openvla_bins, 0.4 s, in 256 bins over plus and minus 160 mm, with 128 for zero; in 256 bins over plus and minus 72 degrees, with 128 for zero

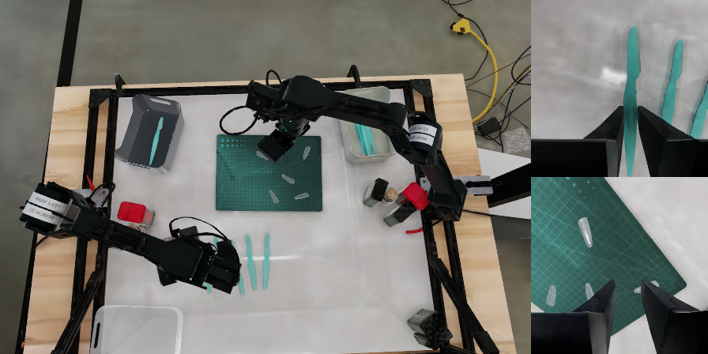R 58 -95 983, -4 26 96, 67 -71 22, 20. L -160 217 952, -3 25 97, 96 -27 10, 10. Camera 1017, 1 -26 -97

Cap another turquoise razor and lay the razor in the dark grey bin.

87 150 159 129 123 114 67 127 128 127 128 128 128 0
